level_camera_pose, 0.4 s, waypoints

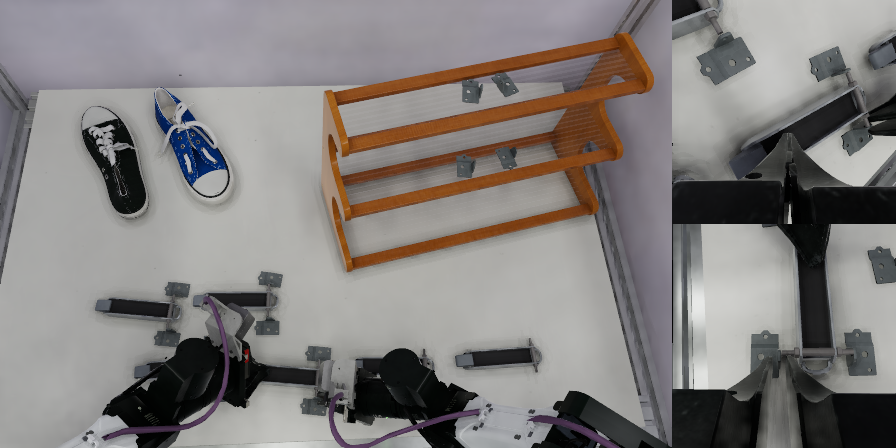R 14 974 138, -89 44 10, 11 -2 99, 13. L -84 970 182, 62 58 53, 78 -42 -46, 0. Camera 1003, 3 91 42, 100 -4 0
R504744284411544510511498599013 L479742295562558553578458454000

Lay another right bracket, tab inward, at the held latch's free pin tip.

R507740284411544510511499599012 L479742296563557553578457454000
